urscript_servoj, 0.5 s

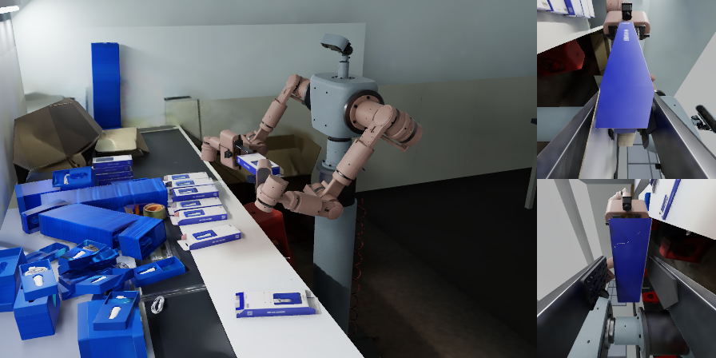R joints -62 80 77 -75 106 94 11, 384 -32 285, -25 97 0, 1 0 -100, 47. L joints -121 -99 79 -85 -89 118 -27, 375 129 283, -33 -94 0, 0 0 100, 29. Camera 944 1739 874, -32 -88 -34, -94 34 0
servoj([-1.0772, 1.3978, 1.3360, -1.3164, 1.8465, 1.6376, 0.1905]) # right
rq_move(109) # right
servoj([-2.1077, -1.7228, 1.3758, -1.4762, -1.5468, 2.0596, -0.4628]) # left
rq_move(165) # left

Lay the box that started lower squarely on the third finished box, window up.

servoj([-1.0809, 1.4044, 1.3323, -1.3256, 1.8386, 1.6260, 0.2008]) # right
rq_move(115) # right
servoj([-2.1065, -1.7293, 1.3755, -1.4790, -1.5427, 2.0516, -0.4636]) # left
rq_move(177) # left
